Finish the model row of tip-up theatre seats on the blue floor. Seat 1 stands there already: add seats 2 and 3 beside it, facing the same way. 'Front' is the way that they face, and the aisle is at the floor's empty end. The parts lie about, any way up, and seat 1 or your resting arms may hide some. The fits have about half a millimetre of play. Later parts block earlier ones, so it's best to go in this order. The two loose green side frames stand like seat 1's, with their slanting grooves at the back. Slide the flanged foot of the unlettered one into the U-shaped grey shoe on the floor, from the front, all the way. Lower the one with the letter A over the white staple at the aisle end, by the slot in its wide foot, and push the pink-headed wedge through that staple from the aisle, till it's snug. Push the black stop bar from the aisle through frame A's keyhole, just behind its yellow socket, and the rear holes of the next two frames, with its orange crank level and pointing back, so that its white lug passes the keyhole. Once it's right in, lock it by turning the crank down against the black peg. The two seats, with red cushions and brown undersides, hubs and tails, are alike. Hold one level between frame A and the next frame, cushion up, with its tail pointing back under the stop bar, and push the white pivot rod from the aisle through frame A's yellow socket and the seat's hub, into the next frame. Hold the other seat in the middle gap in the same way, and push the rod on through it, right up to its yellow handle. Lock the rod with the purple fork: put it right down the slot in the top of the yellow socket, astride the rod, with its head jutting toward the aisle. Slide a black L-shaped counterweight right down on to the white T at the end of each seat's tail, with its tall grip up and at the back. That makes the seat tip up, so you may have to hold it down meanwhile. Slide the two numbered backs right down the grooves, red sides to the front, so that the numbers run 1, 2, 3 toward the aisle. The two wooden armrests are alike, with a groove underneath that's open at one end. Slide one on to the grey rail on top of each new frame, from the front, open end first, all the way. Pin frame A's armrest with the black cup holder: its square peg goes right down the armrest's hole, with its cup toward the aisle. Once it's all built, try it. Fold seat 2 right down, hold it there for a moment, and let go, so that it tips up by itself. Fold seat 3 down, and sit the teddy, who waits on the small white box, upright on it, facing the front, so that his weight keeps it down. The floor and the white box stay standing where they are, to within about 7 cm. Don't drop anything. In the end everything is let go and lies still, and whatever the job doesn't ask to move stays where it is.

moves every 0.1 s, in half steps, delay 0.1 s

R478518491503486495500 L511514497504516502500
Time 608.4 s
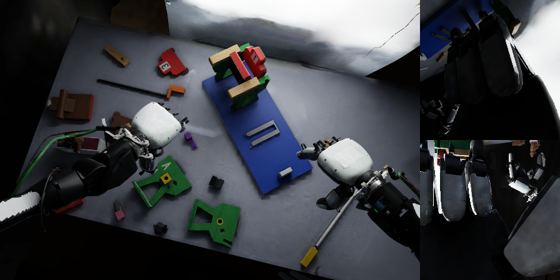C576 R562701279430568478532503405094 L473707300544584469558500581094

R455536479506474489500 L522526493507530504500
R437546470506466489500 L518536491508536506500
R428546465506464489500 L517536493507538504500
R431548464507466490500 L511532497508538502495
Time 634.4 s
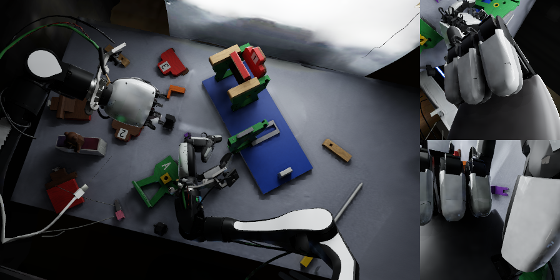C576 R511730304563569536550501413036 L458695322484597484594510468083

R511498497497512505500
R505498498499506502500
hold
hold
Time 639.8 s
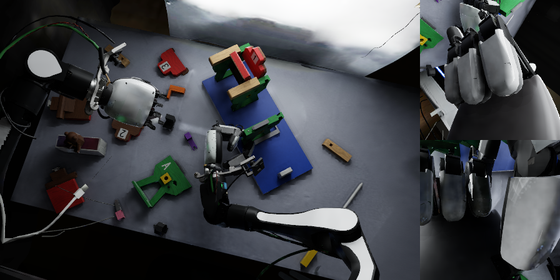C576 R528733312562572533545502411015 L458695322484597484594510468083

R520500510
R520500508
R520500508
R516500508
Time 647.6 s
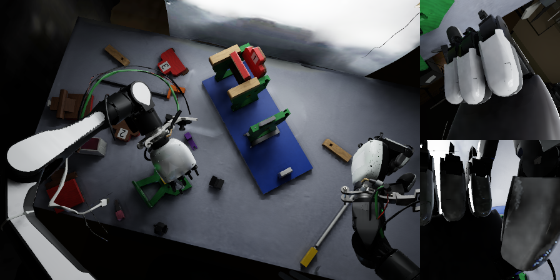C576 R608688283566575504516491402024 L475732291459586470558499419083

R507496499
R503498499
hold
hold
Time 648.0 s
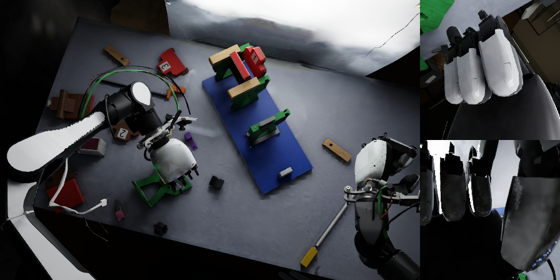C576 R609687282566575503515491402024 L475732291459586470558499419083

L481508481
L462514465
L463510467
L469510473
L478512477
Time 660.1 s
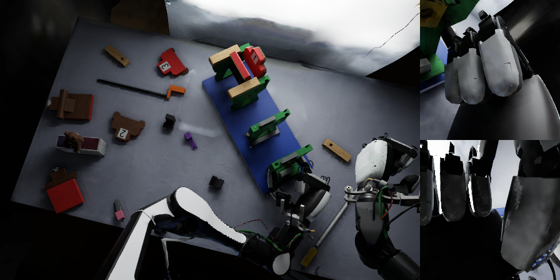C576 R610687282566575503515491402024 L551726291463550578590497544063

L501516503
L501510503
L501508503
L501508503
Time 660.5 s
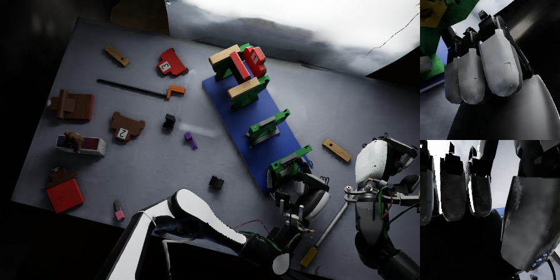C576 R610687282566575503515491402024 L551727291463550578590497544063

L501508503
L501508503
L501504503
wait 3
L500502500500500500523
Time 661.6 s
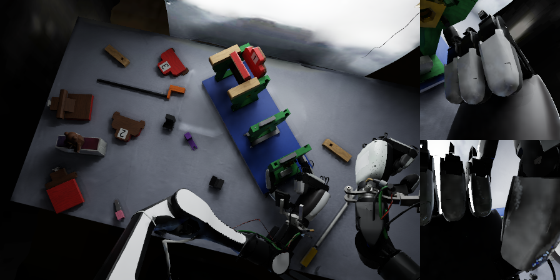C576 R610687282566575503515491402025 L551728291464550578590497544074

L501500498500500500506
L500500500500500500505
L500500500500500500505
L500500500500500500505
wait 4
L511496479
L521494459
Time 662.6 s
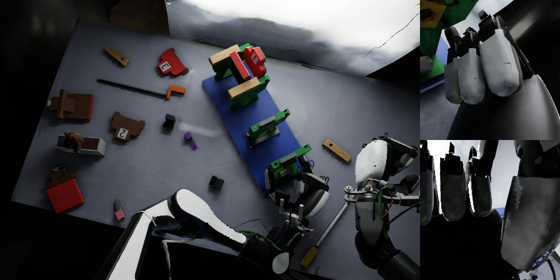C576 R610687282566575503515491402025 L551728291463550578590497544078

L520472449499502493500
L510450451499504484500
L488434471499502477496
L475426492499502475500
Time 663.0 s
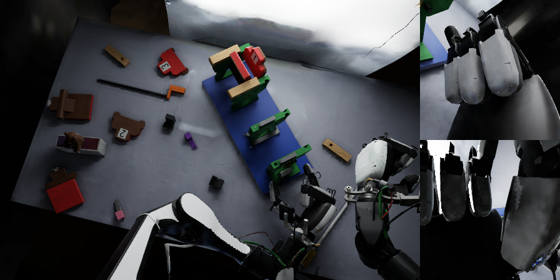C576 R610687282566575503515491402025 L553723282467553578590492543078

L465426502499502477500
L460432511497500476500
L458434516495500475500
L456436520495500475500
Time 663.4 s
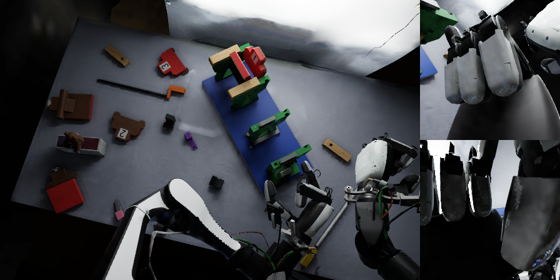C576 R610687282566575503515491402025 L547710282477559578588478542078

L453448534494496477490
L450462548491492478490
L450468553491490478493
L448478557492488480491
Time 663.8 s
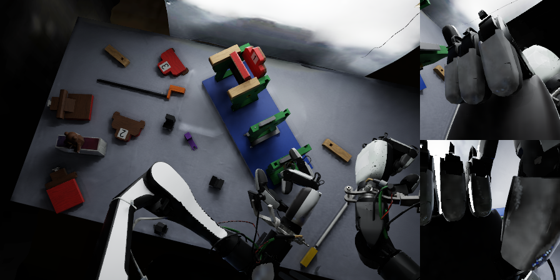C576 R610687282566575503515491402025 L538701289486566574582466546070

L449486559491488482493
L447490563491486482495
R473506509499492502500 L447492563493486483492
R444514516500482504500 L449496559492486485493
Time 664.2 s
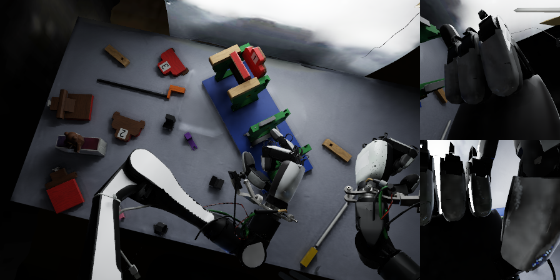C576 R610687282566575503515491402025 L529700300490573568573459555063

R425518519499476506500 L449498559491486486494
R439518513497482505500 L465496541496490491500
R440518512497482505500 L463496542497490492492
R434516515498480504500 L456504545493490487493
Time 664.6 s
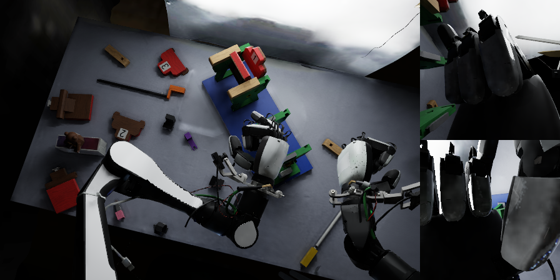C576 R599689285563577511527491404025 L521700309492577563564456563057

R424518517497476505500 L444504556493486487495
R443514511497484505500 L459498540497490494500
R444514509498484504500 L460502538497492494493
R435512513498480504500 L456510541492492489493
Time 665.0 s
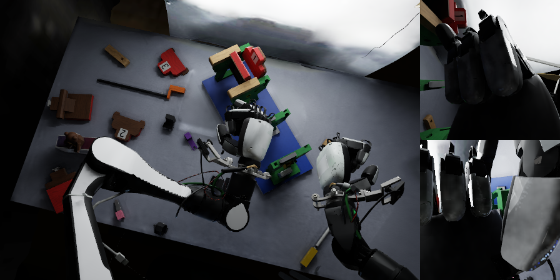C576 R588692288560578517538491408025 L513701317494581559556454569051

R422514516497476505500 L438512549491488491495
R444514509497484505500 L455504535496490495500
R442510508500484504505 L457510532493492496492
R434510511500480504505 L455524531488492492492
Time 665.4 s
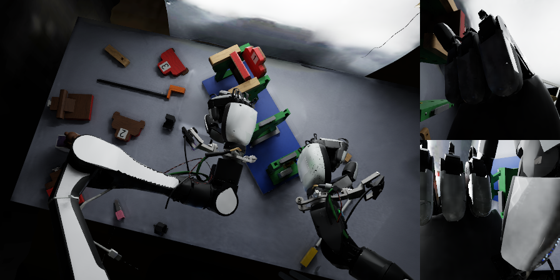C576 R577694290555580523549491413025 L505704324496584553549455575046

R420514510499476506500 L440530538488490494495
R443512506497484505500 L453516530492492498500
R443510506497484505500 L454522528489492499495
R433510508497480505500 L453530530487494495495
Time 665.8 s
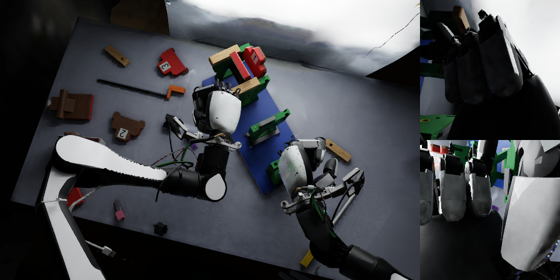C576 R566696292550581529559492419025 L496709330497589546543459581040

R420512510498476504500 L444538534482492495500
R415514508497476505500 L434538536481490497500
R414514505497476505500 L434536536482490495500
R414512505499476506500 L436538532481490497500
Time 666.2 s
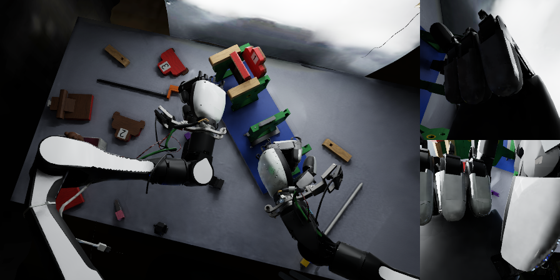C576 R553697293544583535570493429025 L487717335500594534538468587037

R444510503497484505500 L457522523488494501500
R444512503498484504500 L458522521489494499500
R436514503498482504500 L451534520482494495500
R421518500498478504500 L441542523477492497500
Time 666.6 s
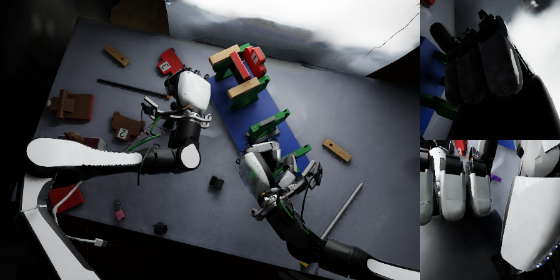C576 R541699294538584538578494437026 L479723339501597524533477591037

R443512497498484504500 L453522521487494500500
R443516497498484504505 L453518521489494499500
R437522499499482502505 L446530517481494497500
R423526496498480504500 L435540516475492496500
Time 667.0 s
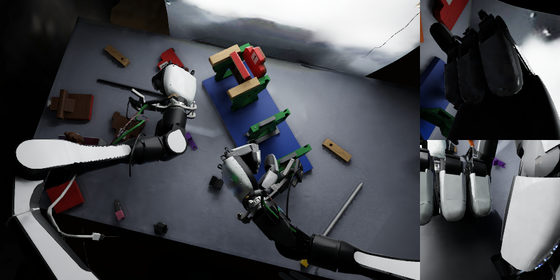C576 R530702294532585542584495446026 L470729342503599512529488595037

R443518493496486503500 L451520517488492498500
R445518494497486501500 L476502512
R436524494499482502500 L495498504
R425528493498480504500 L504500500
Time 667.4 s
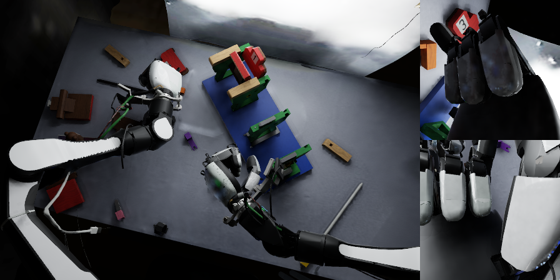C576 R520705293527586544589495455027 L462733345503600504525495597037

R446522490496486503500 L504500500
R446520490498486504500
R438524490501482503500
R425530488499480502500
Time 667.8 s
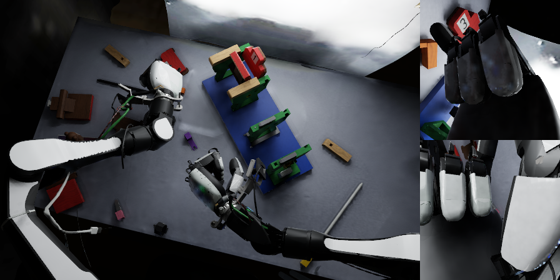C576 R509709292521586547594496465027 L462733344503600504525496597037

R446520488496486503500
R446520488499488502500
R439524487499484502500
R426530482499482502500
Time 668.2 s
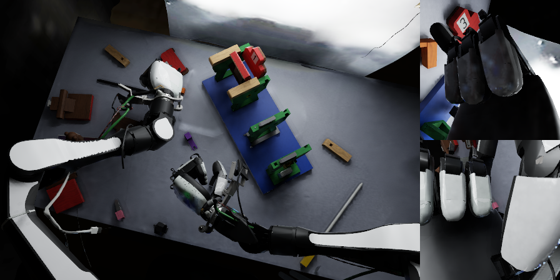C576 R498713290515586548597497474027 L462733345503600504525496597037

R447520486499486502500
R446520483498486504500
R439524482499486502500
R431530478499484502500
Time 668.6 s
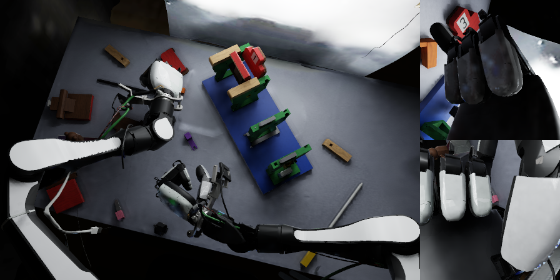C576 R488717288510586549599498484027 L462733345503600504525496597037

R448520480499486502500
R448520480499486502500
R440524480499486502500
R431530478499484502500
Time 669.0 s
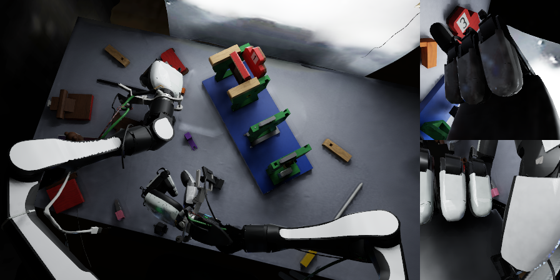C576 R478721285505586550600499493027 L462733345503600504525496597037

R448520480499488502500
R447520477499488502500
R439522475499486502500
R434526475500486500500
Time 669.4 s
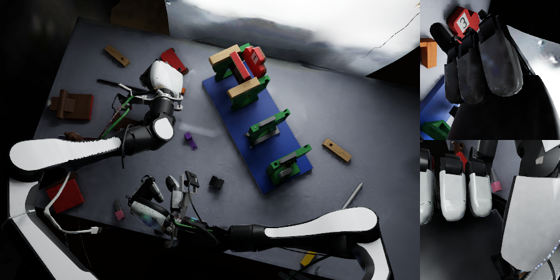C576 R468725281500586550600500501027 L462733345503600504525496597037

R448518478499488502500
R456514480499490502500
R461512484500490500500
R466514487500492500500
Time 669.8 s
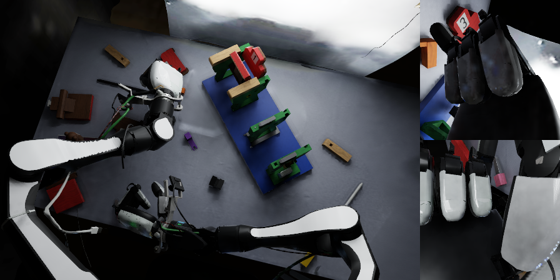C576 R459729278495586550600500509027 L462733345503600504525496597037

R469510486500494500500
R473508486500494500500
R477508488
R480508490
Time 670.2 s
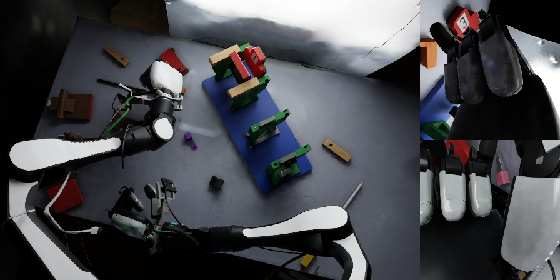C576 R454730276494586551599500512027 L462733345503600504525496597037

R482506491500496500500
R482504491
R484506492499496502500
R488504494
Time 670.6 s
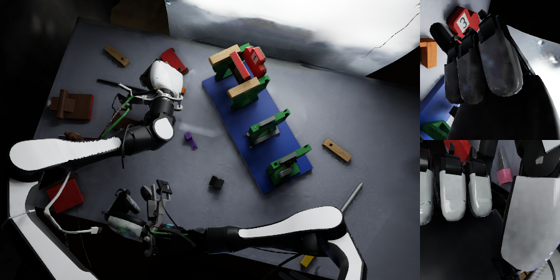C576 R451731275493586550599500514027 L462733345503600504525496597037

R494502495
R497500496
R497500496
R497502496
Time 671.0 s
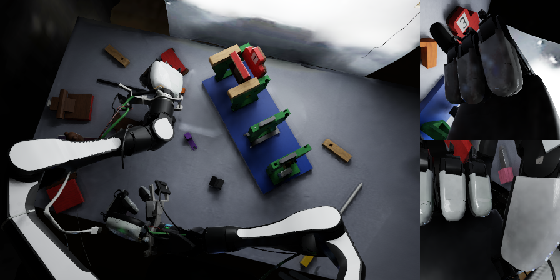C576 R451732274492586550599501515027 L462733345503600504525496597037

hold
hold
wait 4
R497490501510498498500 L499472488495506502500
R494480503521494499500 L501446476491512504500
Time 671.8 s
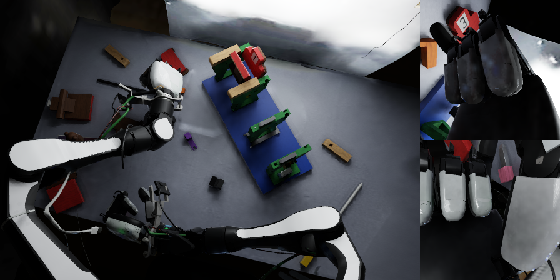C576 R450732274492585552599500516027 L463733344503600502526497597037

R493478501522494500500 L500426473489512503500
R496488500514496498500 L498450483493506501500
R497488501513498500500 L499454479495508497500
R495482504521496499500 L496446469490512502500
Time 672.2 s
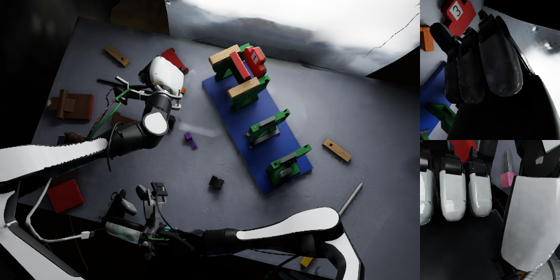C576 R449728275491578562598497519027 L463722340500600496533503594037

R495480504525494499500 L499432463491516500500
R497488501513496500500 L497454480496508498500
R497490501513498500500 L492458476496508498500
R496482503521496499500 L492448464493514501500
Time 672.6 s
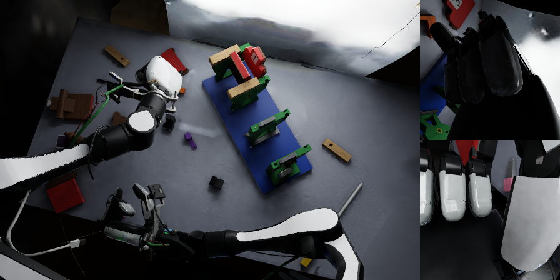C576 R448725275488569572597494522027 L462712335497600491541509591037

R494478503525494499500 L493434458495516497500
R495480504525496499500 L487436455496516495500
R496480503525496499500 L483440451496518495500
R497480501523496499500 L483442451497518494500
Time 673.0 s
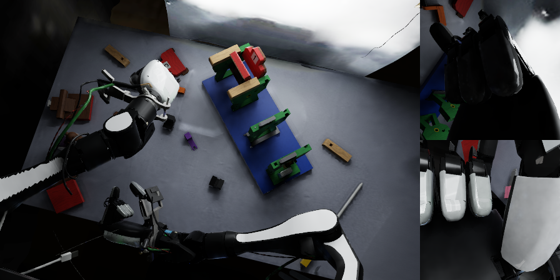C576 R447721276486555582597489524027 L460701327494599487552514584037

R497488501514498498500 L489464469498508495500
R496482503519498498500 L493486487
R495472502532494499500 L496500495
R493466501537494499500
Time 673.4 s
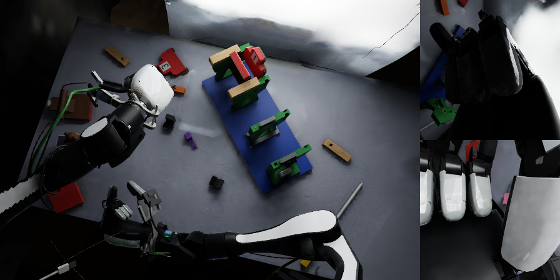C576 R446716276483541590596484525027 L459695322496599486558514581037

R495468502536494496500
R495468502536494496500
R496468500538494497500
R496468503537496499500
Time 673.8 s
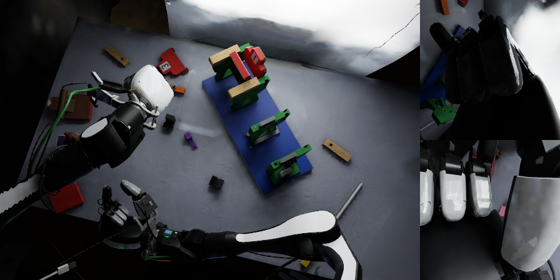C576 R445709275479516596594476525027 L459695322496599486558514581037

R496466503537496499500
R496468500538496497500
R496470498538496497500
R496472498538496497500
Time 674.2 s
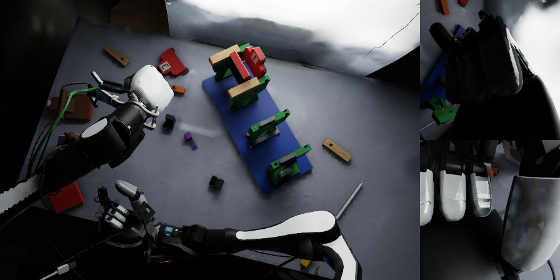C576 R444703274475490596592468521027 L458695322496599486558514581037

R496472498539496498500
R499472497538496497500
R501474498539498495500
R502478496538498497505
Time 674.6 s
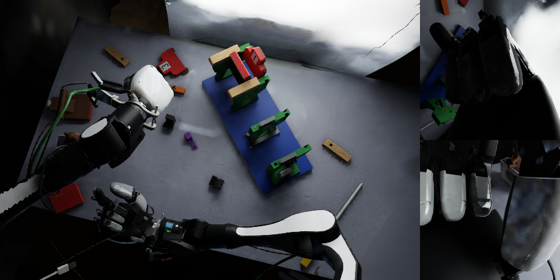C576 R442697272471465589591461514027 L459695322496599486558514581037

R502482496538498497505
R502486496540498496500
R503486495539498498500
R505488496538498497500
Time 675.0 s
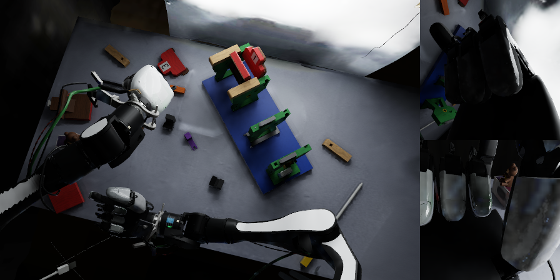C576 R442693270467442575590456505028 L459695322496599486558514581037

R505490496538498497500
R505492494538498497500
R505494494538498497500
R505496491539498498500
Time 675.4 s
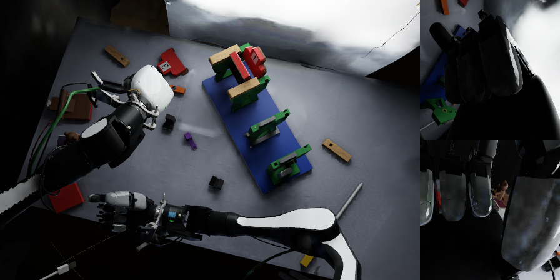C576 R442691267464425556589455496028 L458695322496599486558514581037

R505496494539500498500
R506500497539498498500
R505500494538496497500
R506502497538498497500
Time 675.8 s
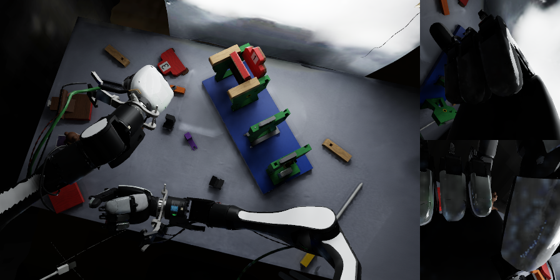C576 R443691264462413531588456485028 L458695322496599486558514581037

R507502495535498498500
R505500498523500499500
R505502498525498499500
R505502494532496499500
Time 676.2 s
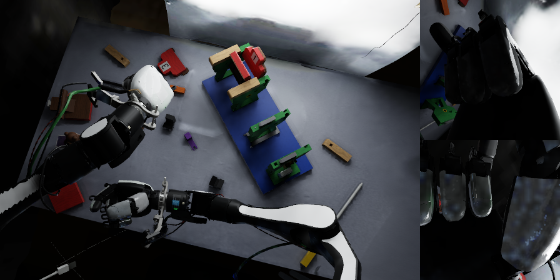C576 R444692261460409511588458478028 L458695322496599486558514581037

R506502501523500499500
R504498505509500500500
R503498504
R502500505
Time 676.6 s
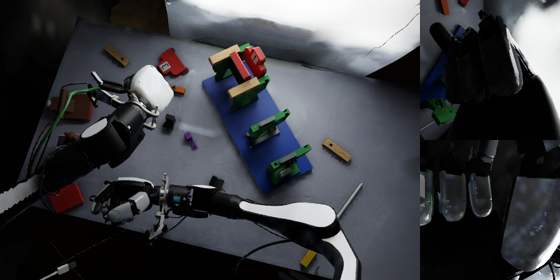C576 R444692260459409499588461474028 L458695322496599486558514581037

R503498504
hold
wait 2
R502504496516498499500
R503508490531496500500
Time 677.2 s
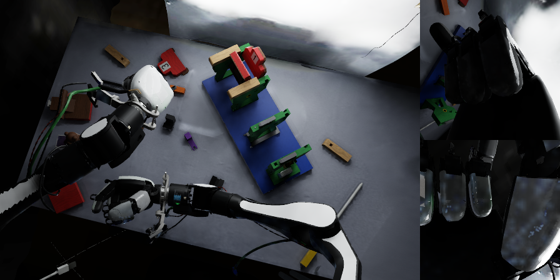C576 R445692261459409497588462474028 L458695322496599486558514581037

R504508493537496499500
R504510493537496499500
R505510491537494499500
R505512494537494499500
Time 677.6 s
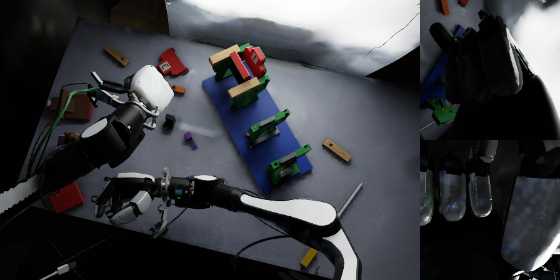C576 R446694258459413472589468468028 L458695322496599486558514581037

R505512496538494500500
R504512497538492500500
R504514497537492499500
R502512496536492501500
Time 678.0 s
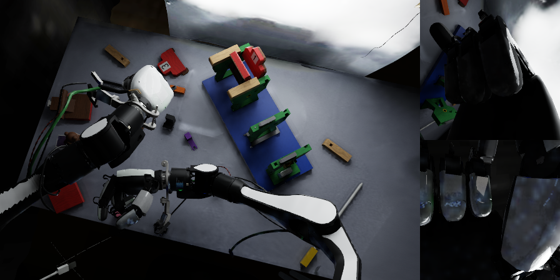C576 R447698257460425447591477465028 L458695322496599486558514581037

R502514496536492501500
R502514496538492501500
R501516498538490501500
R501516498536490501500
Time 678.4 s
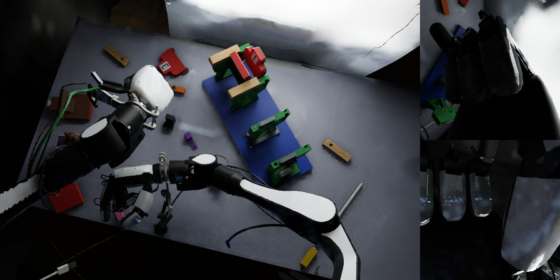C576 R448701257464443426593486465028 L458695322496599486558514581037

R500516500537490499500
R501516498537490499500
R499516502536490501500
R499516502535490502500
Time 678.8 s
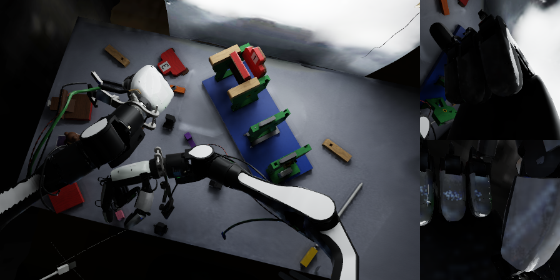C576 R449705257469465411595495469028 L458695322496599486558514581037

R498518504536488501500
R500518504536488501500
R499518506536488501500
R499520506536488501500
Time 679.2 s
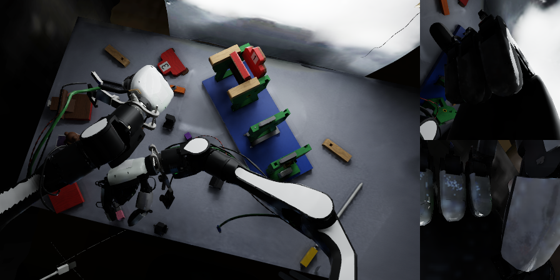C576 R450710258476490403597502476028 L458695322496599486558514581037

R496520507536486501500
R496520507536486501500
R495520509536486501500
R498520508534486500500
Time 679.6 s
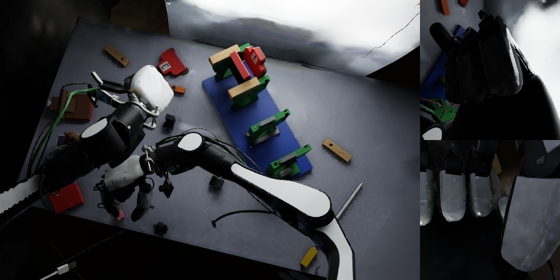C576 R450715260485517402599507486028 L458695322496599486558514581037

R497522510533486501500
R496522512535486502500
R494524512534484500500
R494522512534484500500
